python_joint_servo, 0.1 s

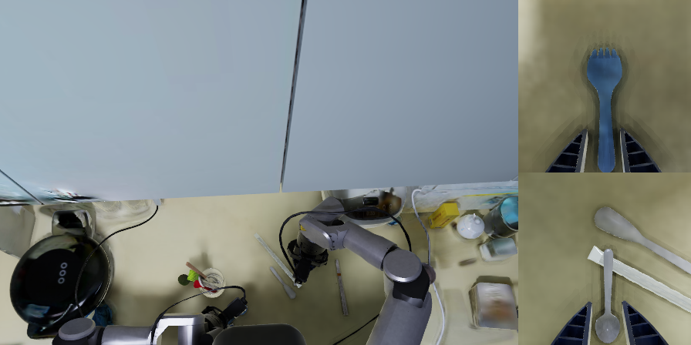R joints -76 -52 82 -78 81 -72 -27, 365 -185 53, -24 11 -96, 41 91 0, 24. L joints -39 51 -76 -133 25 74 50, 217 63 12, 22 -27 -94, -78 -63 0, 27. Camera 70 -25 1315, 46 -3 -89, -6 -100 0
right.servo_j([-1.325, -0.915, 1.433, -1.361, 1.407, -1.262, -0.470])
right.gripper.move(0.024)
left.servo_j([-0.673, 0.883, -1.326, -2.328, 0.444, 1.287, 0.865])
left.gripper.move(0.027)

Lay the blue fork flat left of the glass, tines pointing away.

left.servo_j([-0.674, 0.883, -1.326, -2.328, 0.445, 1.286, 0.865])
left.gripper.move(0.022)
